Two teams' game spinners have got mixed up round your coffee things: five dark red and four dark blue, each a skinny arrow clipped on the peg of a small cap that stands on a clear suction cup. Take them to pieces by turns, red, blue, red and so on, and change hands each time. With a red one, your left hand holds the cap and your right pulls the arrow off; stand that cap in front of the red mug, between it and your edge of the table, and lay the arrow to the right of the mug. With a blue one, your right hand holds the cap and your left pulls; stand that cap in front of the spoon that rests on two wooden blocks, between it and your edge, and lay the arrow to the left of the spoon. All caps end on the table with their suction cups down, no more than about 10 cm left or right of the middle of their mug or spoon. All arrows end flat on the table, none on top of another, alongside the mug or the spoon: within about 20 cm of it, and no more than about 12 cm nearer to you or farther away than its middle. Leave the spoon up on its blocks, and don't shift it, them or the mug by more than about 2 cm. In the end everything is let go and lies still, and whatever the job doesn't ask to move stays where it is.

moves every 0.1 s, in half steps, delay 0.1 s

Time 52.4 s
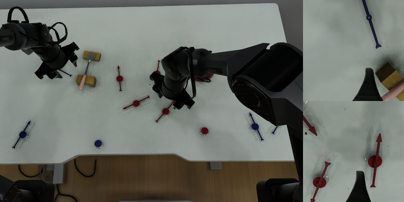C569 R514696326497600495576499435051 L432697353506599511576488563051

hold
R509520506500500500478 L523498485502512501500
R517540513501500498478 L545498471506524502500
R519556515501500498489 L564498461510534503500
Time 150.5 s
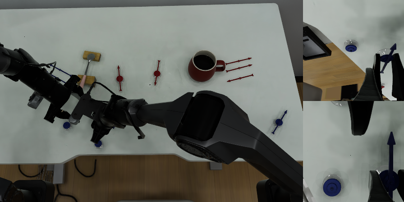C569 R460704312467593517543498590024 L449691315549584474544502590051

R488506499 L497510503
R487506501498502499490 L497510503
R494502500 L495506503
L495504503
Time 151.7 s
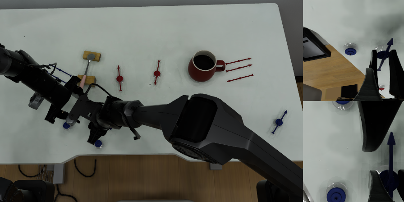C569 R458706312468593517544499590024 L449692315549584475544501590051

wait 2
L508526500500500500478
L514548502500502500478
L515544500500502500489
L513540499
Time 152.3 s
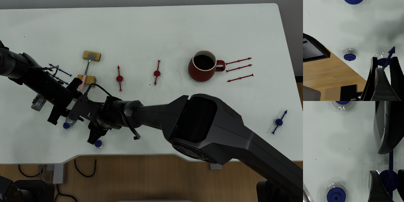C569 R458706312468593517544499590024 L450697315549584475544502590030

L511536499
L508530500
L508526500
L506522500
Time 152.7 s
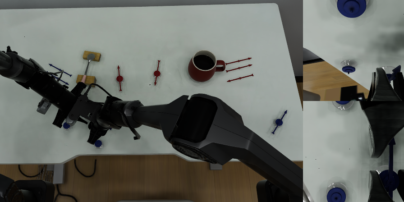C569 R458706312468593517544499590024 L451703315549584475544502590029

L506514500
L504506499
L504500499502502501470
L504500499502502501470
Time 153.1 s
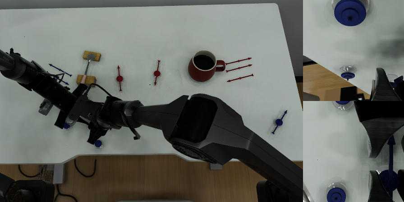C569 R458706312468593517544499590024 L451705315549584475544501590022

L505500497500502500485
L504498499500502500493
L504492499500502500493
L502484499500500500493
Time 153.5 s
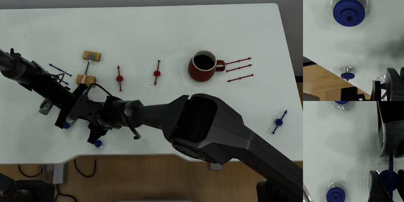C569 R458706312468593517544499590024 L451705315549584475544501590008

L502476499
L502468499
L503472497
R501504498 L505478495
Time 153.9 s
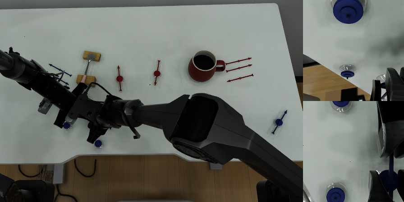C569 R457705312468593517544499590024 L451704315548584476545500590008

R501508498 L507482496
R501508498 L508484494
R501506498 L508484494
R501506498 L507484496
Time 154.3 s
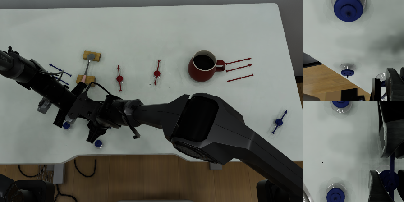C569 R457705312468593517544499590024 L451703315548585476545500589008

L503492495
R501498504 L500498494
R502498507 L497500495
R503500505
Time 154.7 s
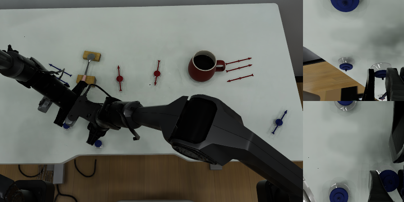C569 R457706311468593517544499590024 L452701315549584476545500589008

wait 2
R499510502 L472496513
R499522502 L445490527502502501493
R499530502 L433488534
R502526501 L427494549505504503493
R502520501 L426500553505506505493
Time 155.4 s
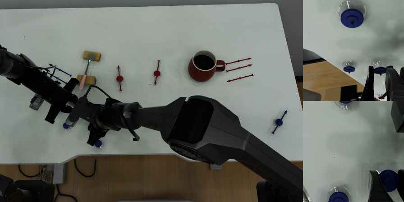C569 R457709311467593517543499590024 L445700318549583475544501590008

R499514502 L424504552504506507493
R499508502500500500515 L425512548502506507493
R499506502500500500515 L426516547500506506493
R501502502500500500510 L426520547500506506493
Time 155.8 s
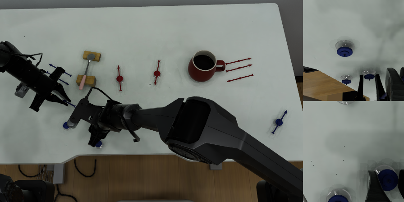C569 R457711311468593517543499590032 L433699327546586477546499589008

L425520548500506506493
R506482500 L425520548501506504493
R511464499 L425518548503506505493
R519452497497512495500 L435530543503504505493
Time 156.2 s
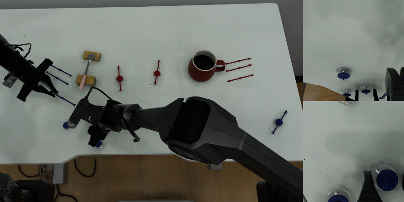C569 R457710311467593517543499590037 L421702335543587477549499587008

R526446496496522493500 L443540537502504507493
R543460493492534490515 L465546524
R558476491491538487515 L479548511
R570488487491538485507 L490540506
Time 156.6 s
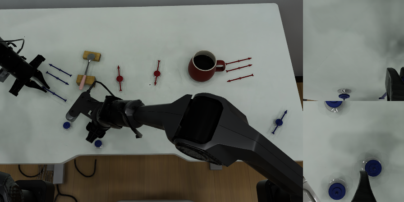C569 R460702312471594519554500584048 L413707340541588477550499587008

R574494486491538485500 L493534504
R576494487491538487500 L492524506502502501514
R576492487491538487500 L492516508504502501514
R575492489491538487500 L491512510503502503510
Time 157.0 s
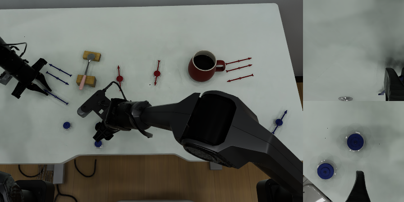C569 R471700310480596519571500571051 L413711340541588475550501587015

R577492489491540487500 L492510508
R577492489490540489500 L489486510507500504500
R581494492489540489500 L487462511510500503500
R580494494488540491500 L495442511523496506500
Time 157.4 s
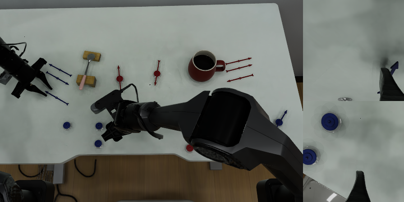C569 R481699308488598518584500555051 L413710340541588476550500587020

R581494492488540491500 L505430512535494507500
R579492490488542491500 L526434511543496509531
R580492488486542490500 L540438513547498510531
R580492488486542492500 L559454511544506514517
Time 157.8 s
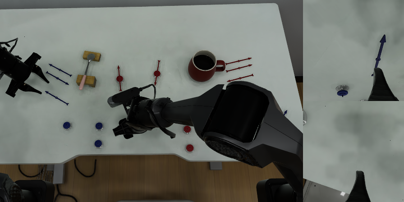C569 R491697307494599514593500536051 L414699340538592492548488587041

R582494489486542492500 L570466510543510518500
R580494486486542492500 L577482508539516518500
R580494486485542494500 L577490508536518520500
R578492486485542494500 L577496508536522522500
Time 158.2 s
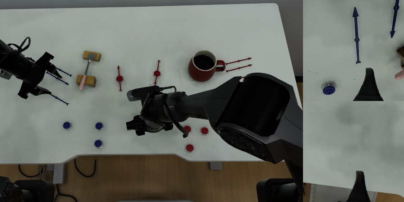C569 R502696306499600508599500515051 L426694339530595509556475579051

R578492486486542496500 L575496507535522524500
R577492483486542496500 L572496509535524526500
R577494483486540496500 L570496508534526528500
R573494484486540498500 L566494507532526527500
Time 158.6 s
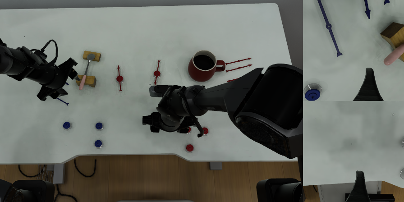C569 R515694304502600500600498491051 L441694339520595523572470563051

R572492486485540500500 L562494506532526527500
R573492484487542501500 L562494506532526527500
R571492484487540503500 L561492506533526525500
R571492484487538503500 L561492506533526525500
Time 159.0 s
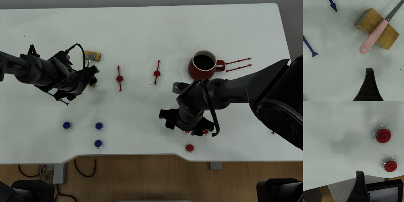C569 R524693303500600494596499470051 L451694338512594533584472547051

R571492484487538503500 L561494506533526525500
R569492481487538503500 L559498503532526527500
R569494481486538505500 L556500500532524529500
R569494481486538505500 L554504500531522531500
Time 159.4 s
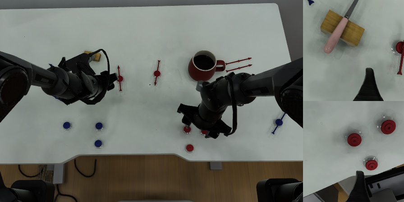C569 R536691301495599488585499448051 L464692338506587549594478526051

R567492481488536505500 L551504501531522533500
R546494483491524504500 L530502504521514522500
R542496482491522504500 L526504513522510520500
R540496482493522504500 L522508518522506520500
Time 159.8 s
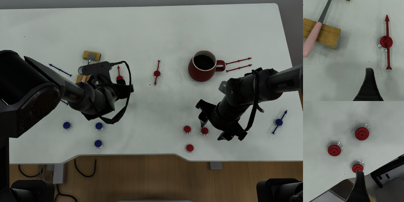C569 R543690301489598486576499435051 L471694337501582558598488514051

R542496480491522504500 L522512518521506522500
R529496483493514502500 L515506514516504517500
R525496484493512502500 L506506516511500511500
R523496483493512502500 L503508519509498506500
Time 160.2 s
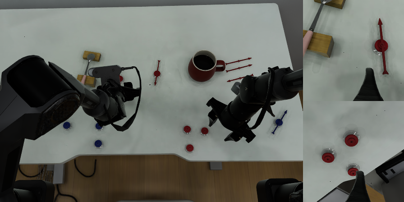C569 R548689300485598485568499427051 L474696338497577564599497509051

R524498481493512502500 L501510521509498506500
R524498481494512500500 L501510521509498506500
R522498481494510500500 L501508521507496506500
R522498481493510502500 L501508519507496504500
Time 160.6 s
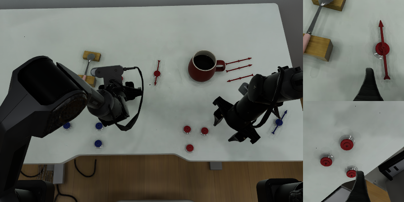C569 R552689300483597485563499423051 L474698340494576565600499510051

R519498482495508503500 L502506517507498504500
R513498483496506501500 L500502515507498504500
R507498483 L499498512505498503500
R504500485 L499496510506498502500
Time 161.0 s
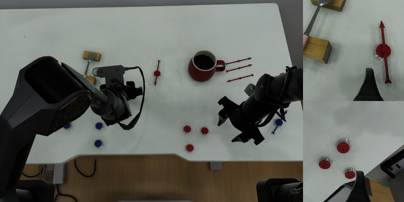C569 R554689300482597485560500420051 L474700341493575566599500511051

R504500485 L499496510506498502500
R504500485 L500496508506498502500
R504500485 L500496508505500503500
R504500486 L500496506
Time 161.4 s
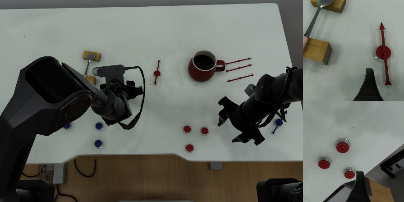C569 R554689299482597485560499420051 L474700342492574567599500511051

R502500492 L501498504
R502500494
hold
hold
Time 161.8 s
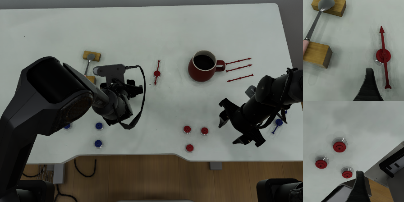C569 R554689298482597484560498420051 L474699342492573567599501511051

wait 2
L498516514500498500491
L497532528501498498491
L494542540501498498495
L492544545
L494536540
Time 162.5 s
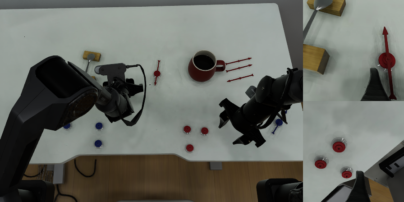C569 R554689298482597484560498420051 L474705346491573567599501512042

L498530531
L498522522
L500518516
L500512508
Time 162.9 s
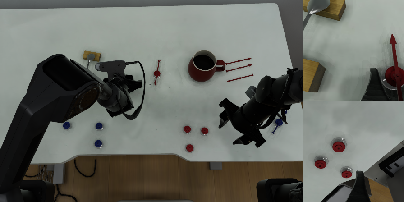C569 R554689298482597484560498420051 L473709351490573568599501513042

L501508502
L502504501
L502504501
L502504501
hold
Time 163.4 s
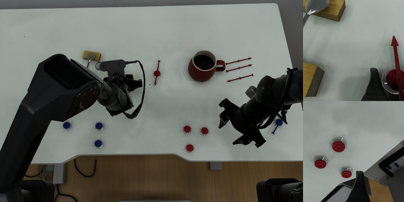C569 R554689298482597484560498420051 L473710352491573568599501513042

L500504500498502499469
L500502500498500499469
L500500500498500499483
L500500500500500500490
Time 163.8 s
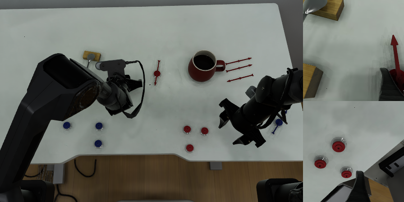C569 R554689298482597484560498420051 L473710352491573567599501512022

L505470495500506500490
L513442491500512500490
L515430490500514500490
L533436476501524502490
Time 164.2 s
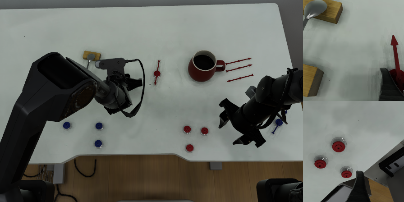C569 R554689298482597484560498420051 L474706352494574567600500510022

L552450460501532502490
L558462451499536502490
L566474447499536502490
L570484446499534502490
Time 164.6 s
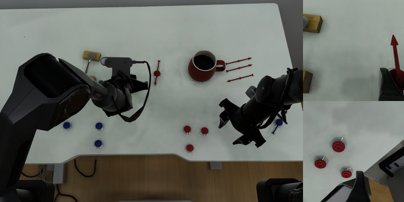C569 R554689298482597484560498420051 L482699347504574568600500494022

L574490445500534500490
L575492443500534500490
L575492443500532500490
L575492443502532501490
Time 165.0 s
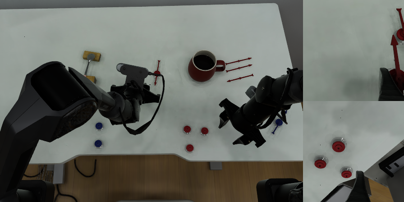C569 R554689298482597484560498420051 L493698339516574565597501475022

L576492441502532499490
L575492443502532499490
L575492443501534498490
L577494444500534500490
